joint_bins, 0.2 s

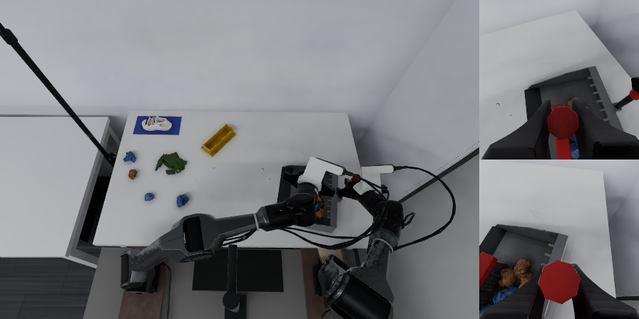R joints -37 61 -31 53 39 -78, 267 -364 175, 74 4 -67, 8 -100 2, 20. L joints -77 130 -130 43 65 -65, 261 -221 225, 71 -30 -63, -38 -93 2, 19. Camera -107 -11 957, 50 1 -87, 2 -100 0

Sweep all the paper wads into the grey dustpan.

128 128 128 128 128 128 0 130 120 138 123 124 131 0
